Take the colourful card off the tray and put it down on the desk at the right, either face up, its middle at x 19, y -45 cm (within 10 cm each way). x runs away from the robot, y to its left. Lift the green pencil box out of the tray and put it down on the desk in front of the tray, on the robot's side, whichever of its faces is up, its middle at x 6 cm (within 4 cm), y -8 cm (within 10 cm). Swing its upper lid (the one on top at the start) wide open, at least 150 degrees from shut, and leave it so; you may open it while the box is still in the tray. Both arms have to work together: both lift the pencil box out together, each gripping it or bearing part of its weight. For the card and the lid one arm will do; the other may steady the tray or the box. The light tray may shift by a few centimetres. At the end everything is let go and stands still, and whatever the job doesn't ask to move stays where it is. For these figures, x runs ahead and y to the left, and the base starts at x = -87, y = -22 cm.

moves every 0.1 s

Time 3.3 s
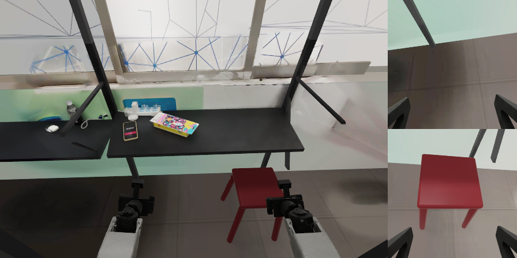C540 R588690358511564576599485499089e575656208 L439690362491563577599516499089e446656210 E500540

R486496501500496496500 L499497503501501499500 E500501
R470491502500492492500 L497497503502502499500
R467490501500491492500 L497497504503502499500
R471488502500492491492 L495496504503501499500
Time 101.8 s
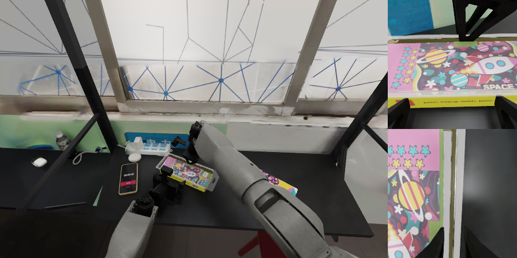C540 R491676396479597511541498591021e548615291 L478679377541537583589501455090e438653224 E500540

R495492494497499502500
R495492493495498503500
R494490493494498504500
R493488491493498505500
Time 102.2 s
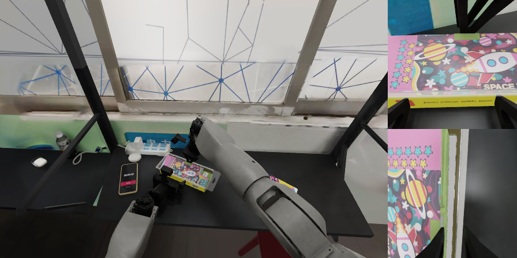C540 R491672395476597507539503592021e549614292 L478679377541537583589501455090e438653224 E500540

R492488490492497506500
R491488488492497507500
R490489487493497507500
R490491486493497507500
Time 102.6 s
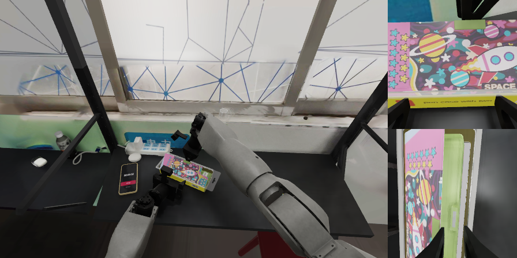C540 R489667392468595497536515592021e550612294 L477679377541537583589501455090e438653224 E500540

R490492485493497507500
R494496493497498504500
R501499503
R502497506 L501502498
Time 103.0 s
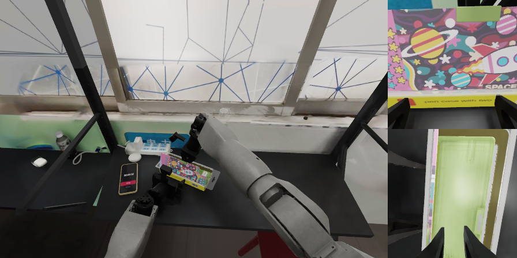C540 R486667387463592489532523592021e550613293 L477678378541537584590501456090e438653224 E500540

R503497507 L501502499
R503497507 L500502499
R503497507 L500502499
R502498504
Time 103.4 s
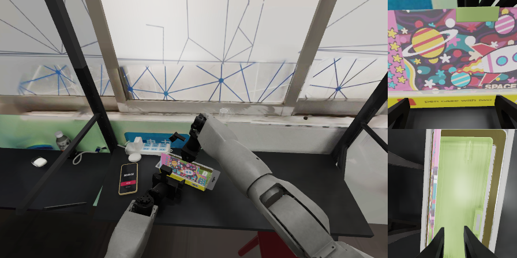C540 R486667387464593490533522592021e550613293 L477678378541537584590501456090e438653224 E500540

R502498503
R501498502
R500499502
hold
hold
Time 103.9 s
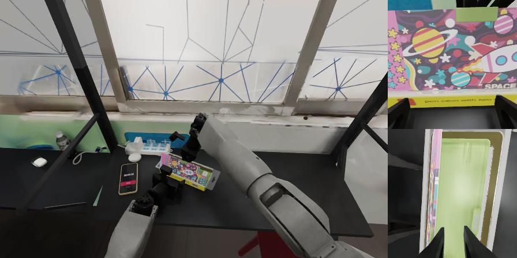C540 R486667388464593491533522592021e550613294 L477679378541537584590501456090e438653224 E500540

hold
hold
hold
R499501497501499502500 L492500495
R497501494502498504500 L483499491
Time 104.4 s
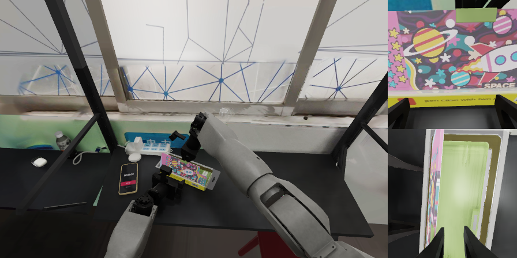C540 R485665388462592493531520593021e551613293 L476678377541536583590500455090e437653223 E500540

R495503489503498505500 L474495490500500500493
R496508485503499505500 L467495490500499501493
R496509482502499505500 L463492492499498501483
R495508482502499505500 L464491493499497501487
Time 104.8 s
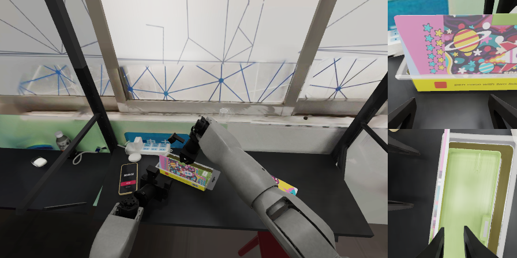C540 R483665384456590496528518594021e554620288 L464674374540536584590500457073e432652219 E500540

R496506488502499504500 L477495495499498501494
R496505488502499503500 L477501497498493501496
R495503487502500503500 L474504497497488501500
R497503490 L483504497497491500500
